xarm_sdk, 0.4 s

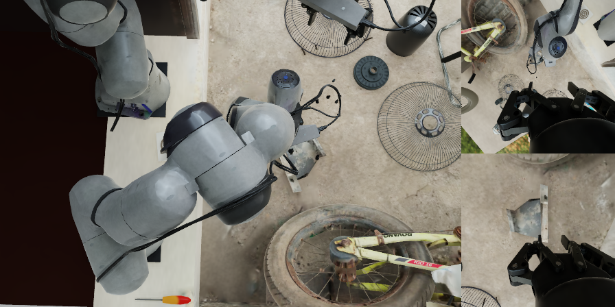R 407 81 99, 8 -24 -97, -94 -34 1, 55. L 471 244 513, -1 -28 -96, -82 55 -15, 88. Camera 245 -194 1438, 1 17 -99, 100 1 1
right.set_servo_cartesian([406.9, 80.8, 99.5, 179.4, -14.7, -70.1])
right.set_gripper_position(526)
left.set_servo_cartesian([470.9, 244.2, 513.3, -171.2, -13.4, -125.7])
left.set_gripper_position(850)

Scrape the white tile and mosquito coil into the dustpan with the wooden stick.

right.set_servo_cartesian([412.9, 82.0, 94.6, 179.8, -15.3, -68.8])
left.set_servo_cartesian([471.0, 244.3, 513.3, -171.2, -13.4, -125.7])
